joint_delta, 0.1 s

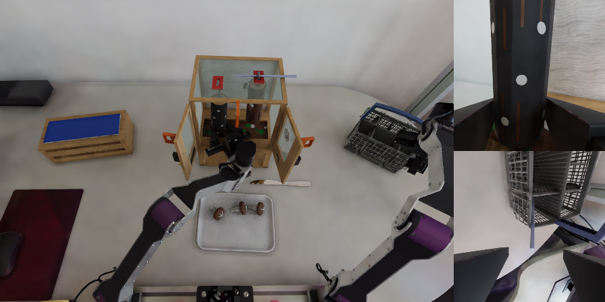R joints -33 116 101 -40 21 -90, 391 -636 192, 22 -60 -77, 69 -46 56, 67. L joints -43 145 99 43 -70 -1, 528 20 161, 89 46 -1, 46 -89 -3, 52. Camera 5 1 848, 52 -1 -85, -1 -100 1

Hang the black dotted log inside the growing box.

R486527509504489484473 L502488502480502494459
